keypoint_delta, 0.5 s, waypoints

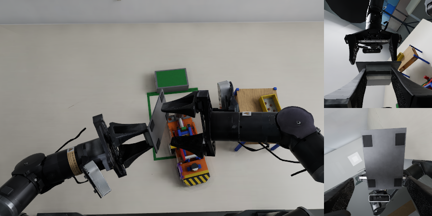R 23 526 195, -95 28 13, 20 88 -43, 92. L -37 540 172, 94 -4 33, 19 87 -45, 42. Camera 850, 0 91 41, 100 0 0

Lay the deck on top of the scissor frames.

R500500500499496503501504498 L499492500494457517509530478
